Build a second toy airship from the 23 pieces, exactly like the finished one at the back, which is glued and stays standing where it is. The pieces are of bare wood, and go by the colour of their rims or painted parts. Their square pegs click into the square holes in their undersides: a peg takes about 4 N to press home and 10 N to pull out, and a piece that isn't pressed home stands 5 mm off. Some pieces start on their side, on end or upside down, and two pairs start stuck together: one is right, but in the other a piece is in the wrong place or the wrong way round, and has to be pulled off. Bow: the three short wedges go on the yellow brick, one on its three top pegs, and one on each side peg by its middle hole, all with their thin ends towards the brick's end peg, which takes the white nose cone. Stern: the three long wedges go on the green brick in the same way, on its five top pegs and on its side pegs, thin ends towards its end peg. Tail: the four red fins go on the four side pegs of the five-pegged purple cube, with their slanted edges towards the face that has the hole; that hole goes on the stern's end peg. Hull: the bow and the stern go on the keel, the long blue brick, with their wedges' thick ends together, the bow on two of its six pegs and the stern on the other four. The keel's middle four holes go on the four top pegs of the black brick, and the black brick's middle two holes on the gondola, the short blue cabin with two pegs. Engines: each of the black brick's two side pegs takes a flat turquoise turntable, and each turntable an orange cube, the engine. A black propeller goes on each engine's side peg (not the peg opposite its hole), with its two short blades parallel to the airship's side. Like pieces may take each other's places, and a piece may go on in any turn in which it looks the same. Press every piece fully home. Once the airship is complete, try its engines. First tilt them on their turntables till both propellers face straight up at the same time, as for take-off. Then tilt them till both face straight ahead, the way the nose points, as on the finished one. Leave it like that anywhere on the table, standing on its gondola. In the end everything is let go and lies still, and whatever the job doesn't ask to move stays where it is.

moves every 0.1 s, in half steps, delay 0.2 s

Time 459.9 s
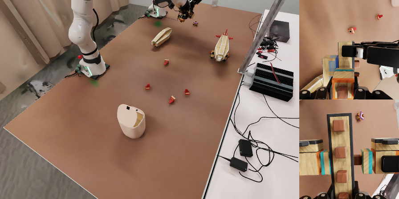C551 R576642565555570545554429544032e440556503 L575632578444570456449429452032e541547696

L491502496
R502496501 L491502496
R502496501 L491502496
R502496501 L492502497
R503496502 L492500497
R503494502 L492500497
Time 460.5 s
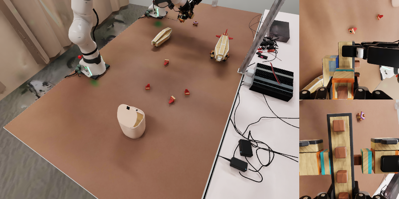C551 R576642565555570545555429544032e440556503 L575633578444570456449429452032e541547696

R503494502 L491498498
R502492504 L493498500
R504492505 L493498500
R504492505 L494498501
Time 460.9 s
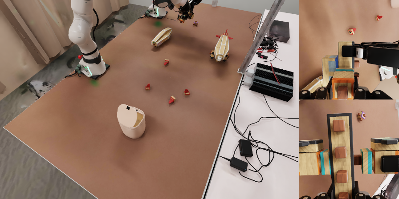C551 R576642565555570545555429544032e440556503 L575633577444570455449429452032e541547696

R504492505 L494498501
R504492505 L494498501
R504492505 L494500501
R504494505 L496500502
R504494505 L494502501
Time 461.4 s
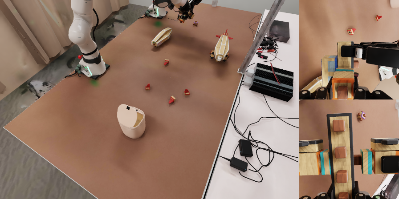C551 R576642565555570545554429544032e439556503 L575633577444570455449428452032e541547696

R504496505 L494502501
R504496505 L494502501
R505496504 L494504501
R503496502 L494504501
R503496502 L496504499
R503496502 L496504499
R503496502 L496504499
R503498502 L496504499
R503498502 L496504499
R503498502 L494504501
R503498502 L494506501
L494506501
L494506501
L493508500
L502498504
L510488507
L514482515500500500490
R499504502 L516478519500500497490
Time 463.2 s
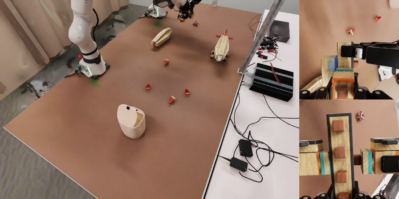C551 R576641565555570545554428544032e439556503 L575631578444569455449428452032e540547697

R497510500 L514482521
R494516498 L513486520
R494520495 L511492516
R493522492 L509496512
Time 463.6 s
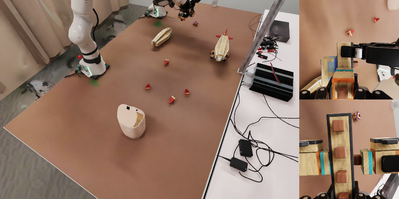C551 R577639566556569546554427543032e439556503 L576629578445569453450428453032e540546698

R494520491 L508500509
R494518491 L507502508
R496516489 L510500507
R496510489 L512498507
